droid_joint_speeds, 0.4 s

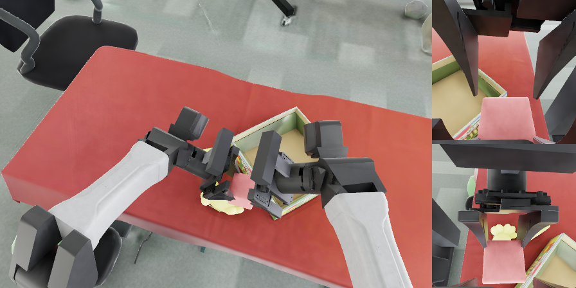R joints 18 114 111 -64 -42 -64, 400 -30 187, 7 73 -68, 100 -2 8, 74. L joints -13 115 93 -43 61 61, 402 23 142, 0 -90 -43, -100 0 0, 49. Camera 151 2 770, 49 14 -86, 28 -96 0

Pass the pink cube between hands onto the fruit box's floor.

[0.03, 0.15, 0.01, -0.01, 0.00, 0.01, 0.00, 0.00, 0.00, 0.00, 0.00, 0.00, 0.00, 0.90]
